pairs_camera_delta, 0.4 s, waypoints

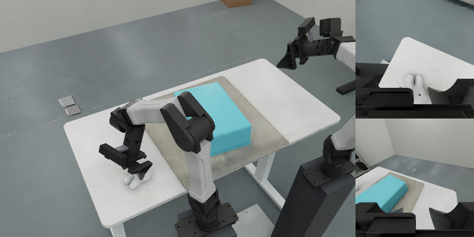R 408 -218 1254, -73 -6 68, 59 -55 59, 74. L -152 183 1125, -25 90 35, -80 -39 45, 74. Camera 960, 0 -72 -69

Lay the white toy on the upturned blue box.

R: position x=+0 y=+0 z=+0 | L: position x=-4 y=+28 z=+14 rotation rx=+0.2 ry=-1.1 rz=+0.2
